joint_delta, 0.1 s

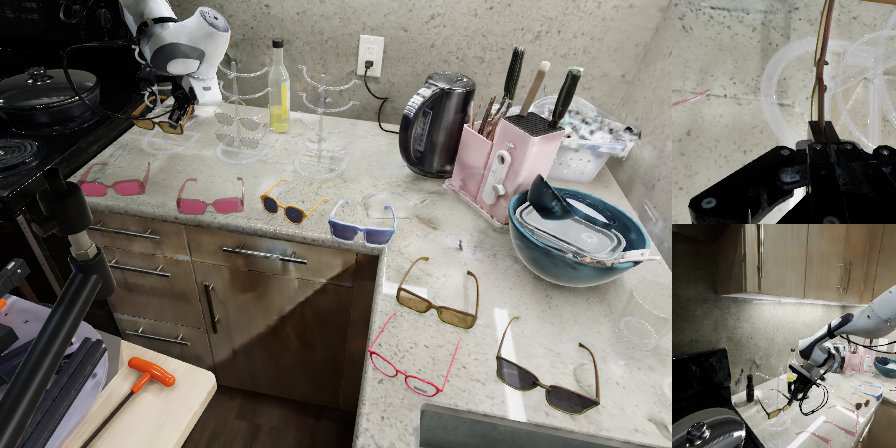R joints -10 52 14 -89 35 141 46, 712 112 83, 10 54 -84, 95 20 24, 5. Camera -165 -603 613, 75 22 -63, 32 -95 5

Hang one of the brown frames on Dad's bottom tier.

R479531532517530539446495
